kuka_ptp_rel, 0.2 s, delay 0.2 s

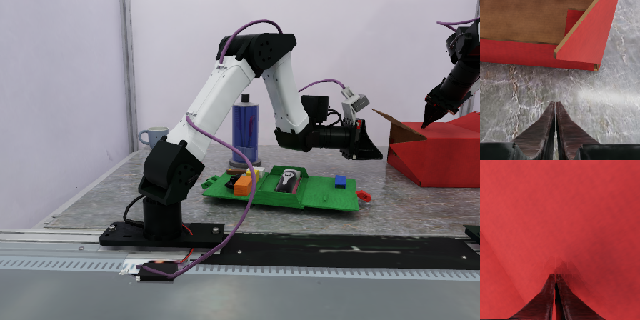R joints -5 92 67 -23 -4 45, 418 -302 142, 66 3 -75, -56 -66 -51, 0. L joints -42 134 72 57 43 2, 345 -157 75, 9 -99 -6, -100 -9 3, 0. Camera -551 157 300, 96 4 -26, 4 -100 0

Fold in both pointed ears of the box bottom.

R: PTP_REL {A1 -0.27, A2 0.04, A3 0.02, A4 -0.01, A5 -0.38, A6 -0.04}
L: PTP_REL {A1 -0.89, A2 0.66, A3 0.81, A4 -0.15, A5 -0.07, A6 0.10}
